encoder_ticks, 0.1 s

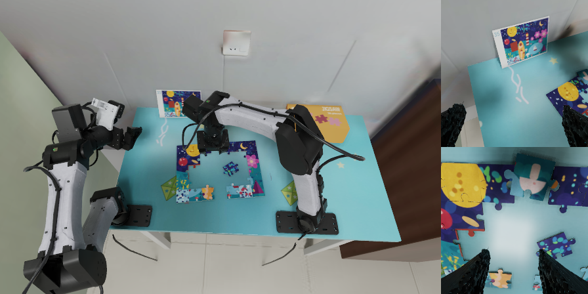R joints 55 115 94 -67 -1 47, 217 14 75, -1 4 -100, 14 -99 -4, 49. L joints 15 37 40 -43 31 23, 231 282 198, 76 -33 -57, -39 -92 1, 94. Camera -195 -25 826, 50 1 -87, 4 -100 1
2676,3359,3118,1286,2034,2581,49,2222,2467,2498,1553,2401,2311,94

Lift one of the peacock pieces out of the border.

2639,3362,3170,1216,2043,2242,53,2222,2467,2498,1553,2401,2311,94
